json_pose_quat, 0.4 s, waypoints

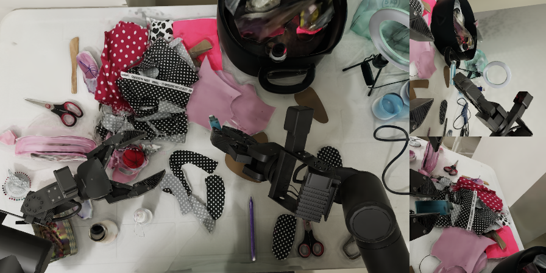R 385 -58 180, 59 55 -60, 11 -79 -61, 24. L 360 82 196, 34 -93 -17, -94 -34 0, 84. Camera 224 0 1029, 18 -2 -98, -12 -99 0
{"right": {"position": [0.385, -0.058, 0.180], "rotation": [0.324, -0.892, 0.048, -0.311], "gripper": 0.024}, "left": {"position": [0.360, 0.082, 0.196], "rotation": [0.369, 0.628, -0.437, 0.528], "gripper": 0.084}}

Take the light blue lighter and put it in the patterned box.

{"right": {"position": [0.376, 0.012, 0.194], "rotation": [0.405, -0.867, -0.003, -0.290], "gripper": 0.020}, "left": {"position": [0.360, 0.081, 0.197]}}
